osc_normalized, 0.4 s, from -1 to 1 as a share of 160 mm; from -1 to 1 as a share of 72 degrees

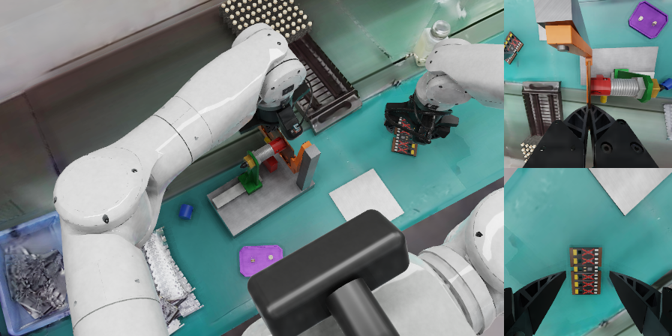R 295 -458 43, 0 0 -100, 66 75 0, 69. L 396 -159 169, 2 -11 -99, -8 99 -11, 3. Camera 37 84 1071, 31 -17 -93, -48 -88 0

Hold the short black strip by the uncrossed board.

[0.000, 0.000, 0.000, 0.000, 0.000, 0.000, -0.51, 0.000, 0.025, 0.226, 0.000, 0.000, 0.000, 1.00]
